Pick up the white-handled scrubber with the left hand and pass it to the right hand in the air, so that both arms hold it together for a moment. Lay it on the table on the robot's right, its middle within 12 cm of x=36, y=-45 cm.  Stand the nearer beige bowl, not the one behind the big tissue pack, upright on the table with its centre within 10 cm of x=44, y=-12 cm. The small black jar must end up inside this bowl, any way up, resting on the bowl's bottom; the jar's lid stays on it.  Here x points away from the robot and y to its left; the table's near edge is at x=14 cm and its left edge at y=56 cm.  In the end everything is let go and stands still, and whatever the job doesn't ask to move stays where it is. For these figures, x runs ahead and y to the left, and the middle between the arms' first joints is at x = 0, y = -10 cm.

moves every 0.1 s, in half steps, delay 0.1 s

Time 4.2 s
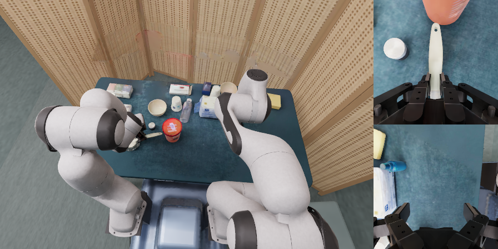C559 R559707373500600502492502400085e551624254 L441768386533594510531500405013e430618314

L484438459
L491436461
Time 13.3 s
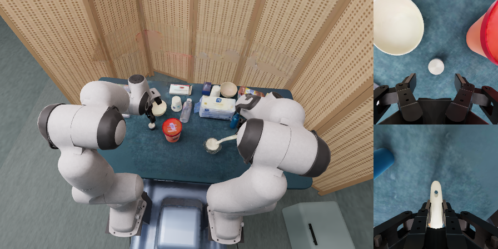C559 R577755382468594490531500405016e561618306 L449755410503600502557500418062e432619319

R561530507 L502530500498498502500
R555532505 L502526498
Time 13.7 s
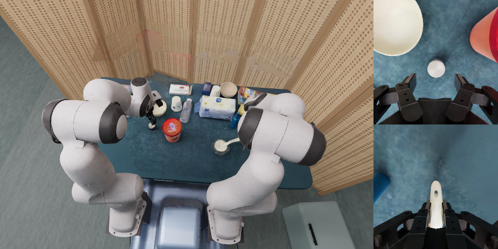C559 R589761382468594490531500405015e563621315 L449760410502600501558500419062e432621323

R524530504 L500518500498498502500
R518528504 L502518498
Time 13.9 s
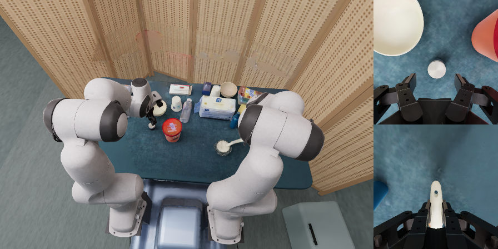C559 R592764383468594489531500405015e564622319 L449761410501600501559500419062e432621325

R510524503 L502520498
R508522501 L500520498498498502500
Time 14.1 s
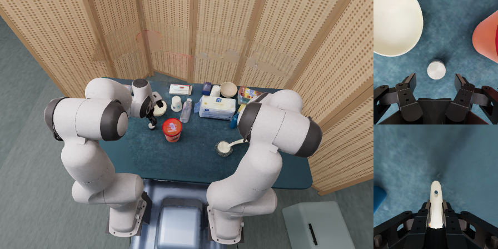C559 R593767383468594489531500405015e565623322 L449763410501600500559500419062e432621326

R504520502 L498514498
R502518502 L500508500
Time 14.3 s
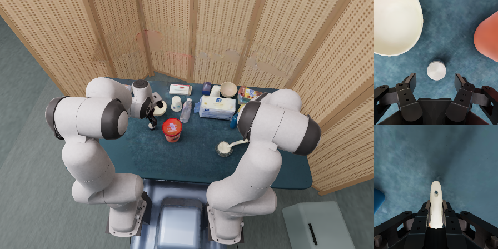C559 R594768383467594489531500405015e565624323 L449764410501600500560500420062e432622327

R502516502 L500504500
R502516502 L500506498
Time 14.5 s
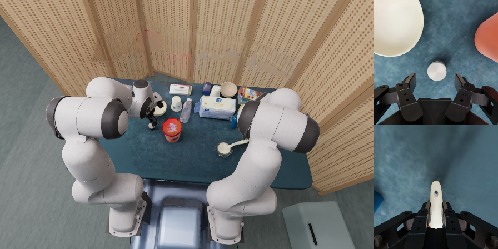C559 R594770383467594489531500405015e565625325 L449764410500600500560500420062e432622327

R502518502 L502506496
R502518502 L502506496
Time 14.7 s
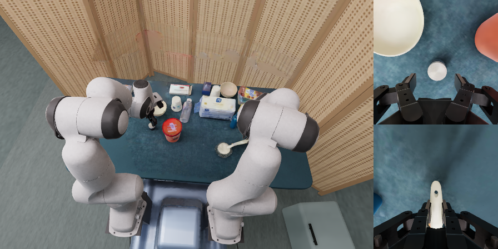C559 R594772383467594489531500405015e565625326 L449764410500600500560500420062e432622327

R502512502 L500506498
R502504502 L500506498
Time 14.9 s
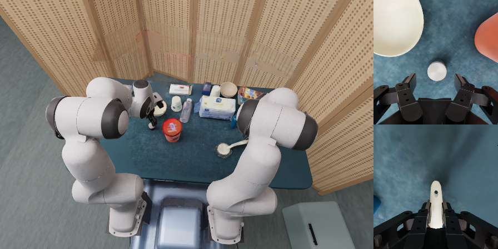C559 R594773383468594489531500405015e565626327 L449764410500600500560500420062e432622327

L500506498
L502506498
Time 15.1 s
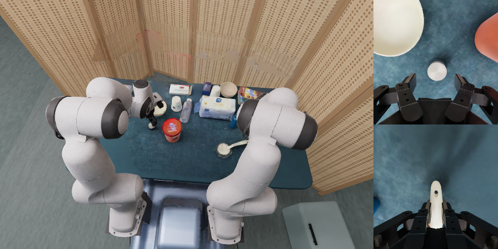C559 R594773383468594490531500405015e565626327 L449764410500600500560500420062e432622327

L502506498
L500504498
